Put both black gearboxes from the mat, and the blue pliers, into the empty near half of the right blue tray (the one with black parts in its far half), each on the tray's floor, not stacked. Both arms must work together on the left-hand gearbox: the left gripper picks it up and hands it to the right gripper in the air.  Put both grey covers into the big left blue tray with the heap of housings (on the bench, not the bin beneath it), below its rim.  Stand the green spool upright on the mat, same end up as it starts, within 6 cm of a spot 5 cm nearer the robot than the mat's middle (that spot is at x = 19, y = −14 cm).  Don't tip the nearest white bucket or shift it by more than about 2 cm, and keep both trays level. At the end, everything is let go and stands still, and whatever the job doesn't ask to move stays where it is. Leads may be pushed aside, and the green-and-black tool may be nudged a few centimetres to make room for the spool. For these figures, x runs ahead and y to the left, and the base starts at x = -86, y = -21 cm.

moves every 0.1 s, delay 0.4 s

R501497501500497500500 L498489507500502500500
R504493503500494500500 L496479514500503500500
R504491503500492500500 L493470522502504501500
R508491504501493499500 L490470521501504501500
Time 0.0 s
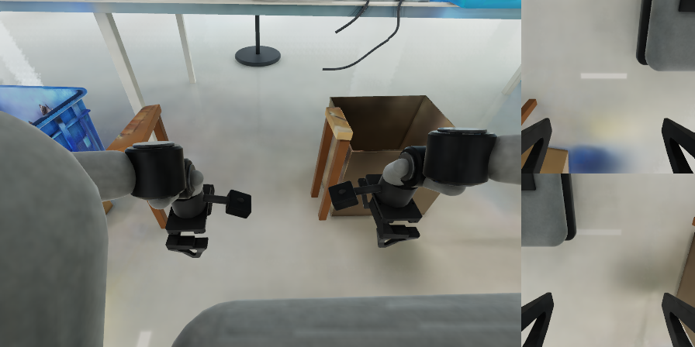C546 R557611327499600500498500600089e614525275 L468615324500600498503498400089e414526271

R507491504501493499500e496481494 L490471519500504501500e505476496
R508491504500493499500e495480494 L490470521501504501500e506477496
R506488508501493499500 L492469522501504501500
R505487510502492499500 L495469522501505500500
R506490505501492499500 L492472520500504500500
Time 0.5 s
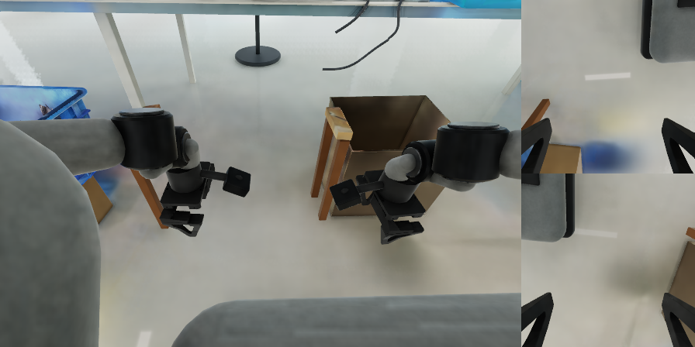C546 R557609327498600499487501599089e614522273 L467603330500600497496497400089e415521270

R508490505501493499500 L493471519500504500500
R508489505501493499500 L493470521501504500500
R507489506501493499500e496486494 L494471520500505500500
R507488507502493499500e495486494 L494471519500504500500
R506489506501493499500 L494470519500504500500
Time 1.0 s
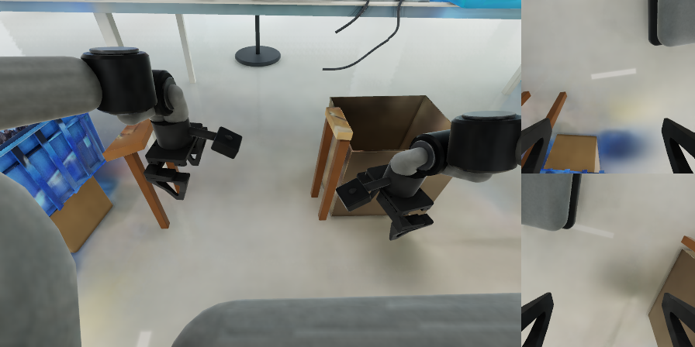C546 R558606327498600498474501596089e613516271 L464588340500600498488498401089e417513269

R504489507501492500500 L494470520500505500500e508490505
R507489507501492499500 L494471521500505500500e509489506
R508489506502493499500 L495470520501504500500
R507489506502493499500 L496471519500505500500
R508489506501493499500 L494470520500505500500
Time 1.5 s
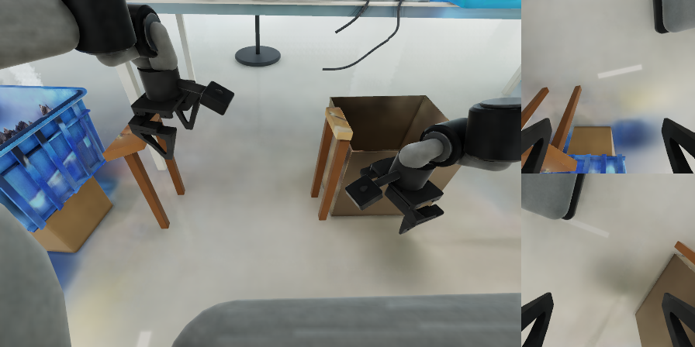C546 R560602328498600498461501592089e613512267 L461572350500600498479498402089e418510271

R508488506501493498500 L494471520500504500500
R508488506501493498500 L494471520500504500500e513490511
R507489506501492499500 L495471520500505500500e516487511
R508489506501493499500 L495469520501505500500
R508489505501493499500e497492496 L497470520501505500500
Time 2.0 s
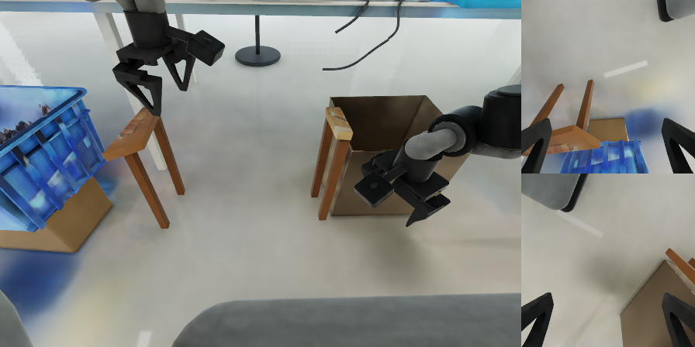C546 R561599330498600498449500586089e613510265 L459557360500600498471498404089e422507276

R508486506502493499500e496491495 L496469520500504500500
R506483505501493499500 L496468519500505501500
R502475503501495499500 L499465520502506501500
R503468503 L500463521502506501500
R503457504 L501460520506505501500
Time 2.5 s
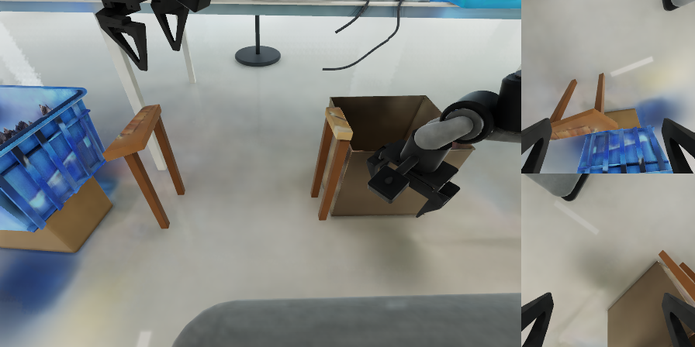C546 R565594331499600499438500578089e612507263 L455541370501600498462498407089e434499283

R501467501e500478495 L503468513504503501500e544481515
R501481503 L502485505498502500500e526483512
R501475499 L499473510502502502500
R501476499 L499477509501502501500
R501480502 L495485504497500500500e495476507
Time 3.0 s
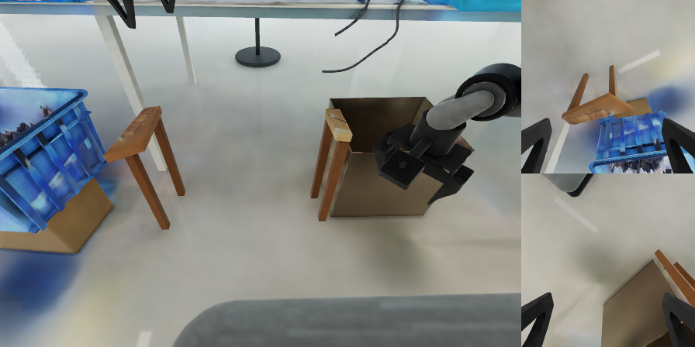C546 R564585327499600500435499576089e611505255 L454529373501600502455502411089e455491285

R502469502 L495474503500500501500e492470501
R501474499 L493478503497500501500
R501460502 L490466503502499501500
R502469502 L493473503500500500500
R502481502 L493483503497500500500
